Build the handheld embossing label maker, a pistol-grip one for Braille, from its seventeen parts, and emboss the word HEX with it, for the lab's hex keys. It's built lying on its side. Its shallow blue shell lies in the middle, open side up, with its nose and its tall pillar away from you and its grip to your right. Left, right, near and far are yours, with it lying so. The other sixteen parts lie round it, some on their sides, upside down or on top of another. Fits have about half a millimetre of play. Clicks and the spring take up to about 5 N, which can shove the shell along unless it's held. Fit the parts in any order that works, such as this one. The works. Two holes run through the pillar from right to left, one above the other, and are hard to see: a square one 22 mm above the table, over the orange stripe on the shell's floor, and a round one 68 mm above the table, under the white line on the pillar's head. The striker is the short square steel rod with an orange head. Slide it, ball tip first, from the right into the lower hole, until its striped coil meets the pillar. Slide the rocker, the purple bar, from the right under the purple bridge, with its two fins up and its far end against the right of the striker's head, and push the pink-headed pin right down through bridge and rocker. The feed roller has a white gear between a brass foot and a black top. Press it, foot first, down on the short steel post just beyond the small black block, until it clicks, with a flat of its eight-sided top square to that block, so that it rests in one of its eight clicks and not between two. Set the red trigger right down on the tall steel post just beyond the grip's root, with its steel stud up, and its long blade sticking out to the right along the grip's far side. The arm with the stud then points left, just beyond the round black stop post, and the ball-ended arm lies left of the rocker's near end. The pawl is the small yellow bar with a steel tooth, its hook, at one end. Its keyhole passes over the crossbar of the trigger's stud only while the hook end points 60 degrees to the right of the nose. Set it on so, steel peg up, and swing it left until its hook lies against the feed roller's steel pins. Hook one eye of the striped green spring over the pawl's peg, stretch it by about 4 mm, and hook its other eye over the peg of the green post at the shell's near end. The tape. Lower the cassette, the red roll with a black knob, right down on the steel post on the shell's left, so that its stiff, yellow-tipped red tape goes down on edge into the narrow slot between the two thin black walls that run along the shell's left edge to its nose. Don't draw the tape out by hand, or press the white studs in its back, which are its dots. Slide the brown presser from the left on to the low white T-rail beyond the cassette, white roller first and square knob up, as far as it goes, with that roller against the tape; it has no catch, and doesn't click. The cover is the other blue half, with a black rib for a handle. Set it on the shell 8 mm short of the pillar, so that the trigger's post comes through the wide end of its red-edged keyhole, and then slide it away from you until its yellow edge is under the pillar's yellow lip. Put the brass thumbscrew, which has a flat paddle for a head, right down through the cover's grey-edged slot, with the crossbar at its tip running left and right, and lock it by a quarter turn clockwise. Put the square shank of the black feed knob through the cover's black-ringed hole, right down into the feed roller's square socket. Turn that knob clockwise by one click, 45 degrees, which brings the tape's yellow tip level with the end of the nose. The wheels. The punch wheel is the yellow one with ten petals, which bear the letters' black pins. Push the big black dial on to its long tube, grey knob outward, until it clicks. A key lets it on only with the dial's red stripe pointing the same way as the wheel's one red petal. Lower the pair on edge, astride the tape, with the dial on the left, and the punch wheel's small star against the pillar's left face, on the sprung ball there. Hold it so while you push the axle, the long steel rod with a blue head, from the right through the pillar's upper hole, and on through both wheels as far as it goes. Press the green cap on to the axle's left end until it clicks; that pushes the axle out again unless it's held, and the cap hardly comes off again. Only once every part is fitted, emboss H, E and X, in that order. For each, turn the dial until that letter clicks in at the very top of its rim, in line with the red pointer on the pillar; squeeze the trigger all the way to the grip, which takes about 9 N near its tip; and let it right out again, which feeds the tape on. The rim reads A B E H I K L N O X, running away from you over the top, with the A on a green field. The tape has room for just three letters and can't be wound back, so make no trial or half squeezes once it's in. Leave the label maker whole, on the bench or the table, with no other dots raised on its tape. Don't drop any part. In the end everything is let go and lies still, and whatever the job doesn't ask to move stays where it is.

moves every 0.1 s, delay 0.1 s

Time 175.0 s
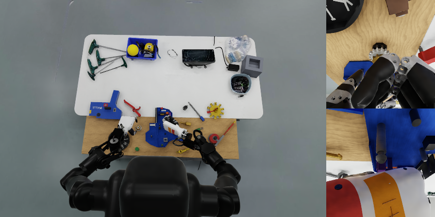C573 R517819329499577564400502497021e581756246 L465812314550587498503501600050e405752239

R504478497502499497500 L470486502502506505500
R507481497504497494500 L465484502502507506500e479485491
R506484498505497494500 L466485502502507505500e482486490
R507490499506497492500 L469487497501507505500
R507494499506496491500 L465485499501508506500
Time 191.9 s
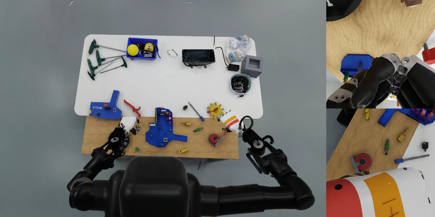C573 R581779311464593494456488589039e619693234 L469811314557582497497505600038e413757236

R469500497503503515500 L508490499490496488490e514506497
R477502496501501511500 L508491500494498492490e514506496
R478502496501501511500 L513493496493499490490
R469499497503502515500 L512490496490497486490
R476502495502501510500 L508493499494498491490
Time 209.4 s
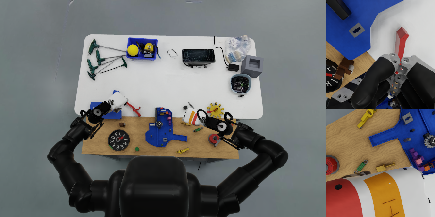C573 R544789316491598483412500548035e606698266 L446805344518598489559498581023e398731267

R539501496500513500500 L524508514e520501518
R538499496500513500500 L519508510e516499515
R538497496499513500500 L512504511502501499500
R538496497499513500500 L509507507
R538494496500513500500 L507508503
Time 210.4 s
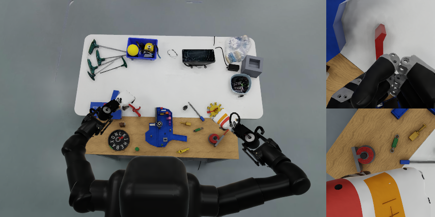C573 R580784312483598487439500580035e616691245 L454814349519598490560497580023e409734274

R516495499500505500500 L503500500e500495504
R513496499500504500500 L502500500e500495504
R513496499500504500500 L500495505
R513497499500504500500 L500499502
R510497500500503500500 L500501499
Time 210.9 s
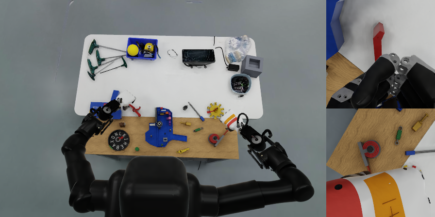C573 R587782312482598488446500584035e617689240 L455813349520598490560496580023e409733275

R507498500
R506498500500502499500
R507498500500503500500
R507498500
R507498499500502500500
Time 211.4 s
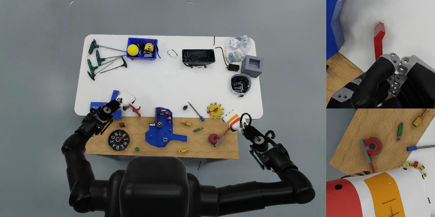C573 R591781311482598489449500586035e617688239 L455814349520598489560497580023e409733275

R506498499
R503499499
hold
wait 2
L501506499
L501512499
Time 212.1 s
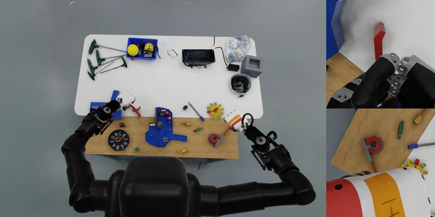C573 R592781311482598489450501587035e617688238 L455814349520598490560496580023e409733275

L502516497
L503516496
L504514496
L503512496
L503510496
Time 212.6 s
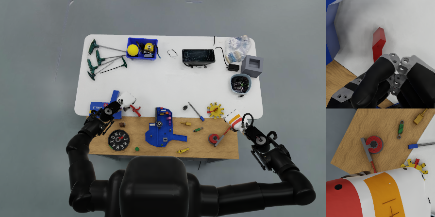C573 R592781311482598489451501587035e617688238 L455819349519598490560496580023e413736275

L502509497
L502508497
L502508497
L502509496
L502507496
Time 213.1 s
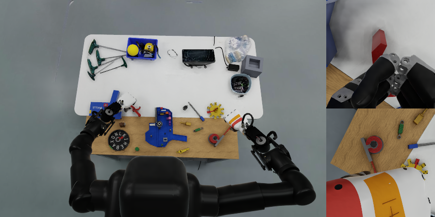C573 R592781311482598489451501587036e617688238 L455822349520598490560496580023e415737275

L502505497
L502503498
L502502498499501501478
L502501498499501501478
L502501498500500500495
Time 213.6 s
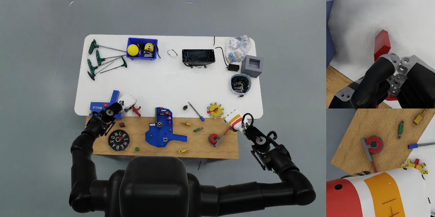C573 R592781311482598489451501587036e617688238 L455824349519598490560497580011e416738275

L502501499500500500495
L500501499500500500495
hold
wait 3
R491500500499502505492 L499491500
R482499500498503510492 L499481500
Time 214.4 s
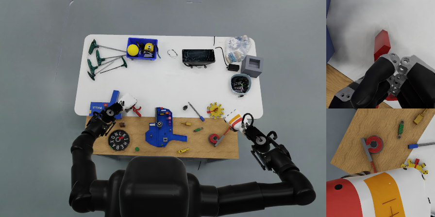C573 R592781311480597489452500588036e617688238 L456823348519598489560497580011e416738275

R473500499496503514500 L503474497498498495495
R468500500495504516500 L508471495496496490495
R467500500496504517500 L511477491495495487495
R467500499496503517500 L512484487494495485495
R468501498495503517500 L514489484492495484495
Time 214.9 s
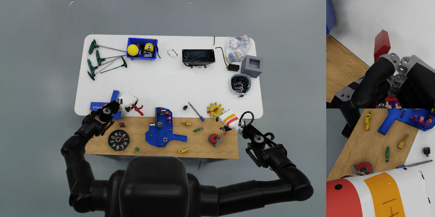C573 R578780311454587485460494591035e617690241 L461812345535593485555493583011e408735273

R468500499495504517500 L514489485492494484495
R468501499495504517500 L515489485493494483495
R468501498496504517500 L515490484493495483495
R467501498496504517500 L515490484492495484495
R467501498495504517500 L516489485492495484495
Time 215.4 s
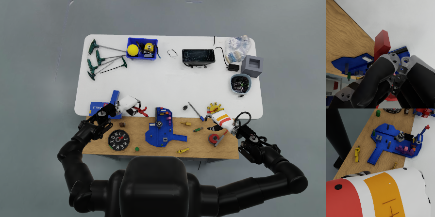C573 R562779311428567485471490595035e616695246 L470805338563575479543489589011e404738267

R466501498495503517500 L517490484492495483495
R467501498495503517500 L517490483492494483495
R467501498495504518500 L518490483493494483495
R467501498496504518500 L519490484493495483495
R467501497496504517500 L519490484492495483495
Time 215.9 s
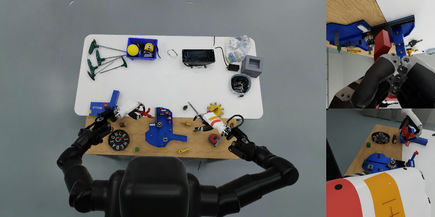C573 R545778312409540487482490598035e614704252 L478799331584550478530490595011e403742260

R466501497495504517500e495531502 L520488484492495483495
R466501497495504518500e494534499 L520488483493495483495
R467502497495504518500 L519488484493495483495
R467502497495504517500 L519489484492495482495
R466500498495504518500 L520488484492494482495
